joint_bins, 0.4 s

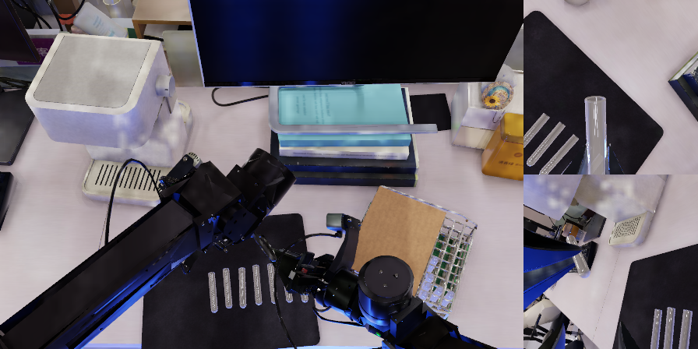R joints 38 86 36 39 -14 56, 313 6 170, 58 78 -22, 31 -46 -83, 31. L joints -41 107 102 -66 -30 -88, 372 93 182, 50 19 -85, 71 -64 27, 10. Camera 3 -1 866, 54 4 -84, 2 -100 -4

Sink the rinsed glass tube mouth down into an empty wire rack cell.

145 154 126 175 165 159 95 133 149 169 91 155 109 14
